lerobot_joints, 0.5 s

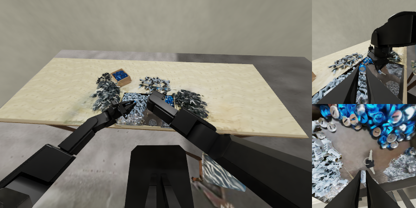R joints -28 -6 54 -71 -33 -85 76, 493 21 45, 3 5 -100, -55 -84 -6, 11. L joints -1 -38 -25 92 21 -28 18, 482 155 165, 61 -79 -2, -79 -61 -9, 15. Torso joints 34. Base. Camera 216 24 614, 50 0 -87, -1 -100 0
{"right_j1.pos": -27.9, "right_j2.pos": -5.8, "right_j3.pos": 53.6, "right_j4.pos": -70.6, "right_j5.pos": -33.3, "right_j6.pos": -85.2, "right_j7.pos": 76.0, "right_grip.pos": 11, "left_j1.pos": -0.5, "left_j2.pos": -38.2, "left_j3.pos": -25.5, "left_j4.pos": 91.6, "left_j5.pos": 20.6, "left_j6.pos": -28.2, "left_j7.pos": 18.3, "left_grip.pos": 15, "t1.pos": 34.1, "forward.pos": 0.0, "left.pos": 0.0, "turn_left.pos": 0.0}

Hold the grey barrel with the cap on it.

{"right_j1.pos": -20.8, "right_j2.pos": 0.1, "right_j3.pos": 42.1, "right_j4.pos": -91.3, "right_j5.pos": -34.5, "right_j6.pos": -77.9, "right_j7.pos": 70.7, "right_grip.pos": 0, "left_j1.pos": -1.9, "left_j2.pos": -34.3, "left_j3.pos": -26.1, "left_j4.pos": 95.9, "left_j5.pos": 12.7, "left_j6.pos": -21.4, "left_j7.pos": 15.6, "left_grip.pos": 0, "t1.pos": 34.1, "forward.pos": 0.0, "left.pos": 0.0, "turn_left.pos": 0.0}
